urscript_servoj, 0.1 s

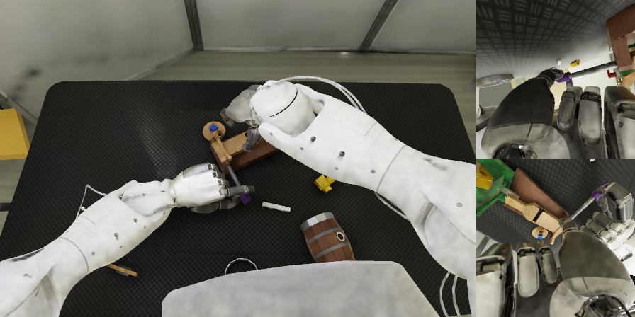R joints 87 -11 -8 60 -103 27 -6, 560 48 105, 0 -1 -100, -90 -44 0, 60, tips -48 -62 202, -44 -131 202, -18 -77 99, 1 -78 93, 19 -85 82. L joints 52 -37 7 65 -119 -52 38, 425 43 51, 17 -75 -64, 41 -54 74, 14, tips -42 87 192, -44 111 196, -21 74 101, -1 77 95, 18 83 84. Camera 176 52 786, 42 0 -91, 1 -100 0
servoj([1.5168, -0.2000, -0.1457, 1.0477, -1.7926, 0.4745, -0.0972]) # right
rq_move(95) # right
set_thumb([-0.048, -0.062, 0.202]) # right
set_index([-0.044, -0.131, 0.202]) # right
set_middle([-0.018, -0.077, 0.099]) # right
set_ring([0.001, -0.078, 0.093]) # right
set_little([0.019, -0.085, 0.082]) # right
servoj([0.9151, -0.6500, 0.1148, 1.1277, -2.0845, -0.9049, 0.6646]) # left
rq_move(219) # left
set_thumb([-0.042, 0.087, 0.192]) # left
set_index([-0.044, 0.111, 0.196]) # left
set_middle([-0.021, 0.074, 0.101]) # left
set_ring([-0.001, 0.077, 0.095]) # left
set_little([0.018, 0.083, 0.084]) # left

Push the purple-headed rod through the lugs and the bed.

servoj([1.5108, -0.1967, -0.1499, 1.0402, -1.7971, 0.4665, -0.0939]) # right
rq_move(88) # right
set_thumb([-0.048, -0.063, 0.202]) # right
servoj([0.9345, -0.6446, 0.0867, 1.1141, -2.0535, -0.9168, 0.6890]) # left
rq_move(255) # left
set_thumb([-0.043, 0.087, 0.193]) # left
set_index([-0.044, 0.111, 0.195]) # left
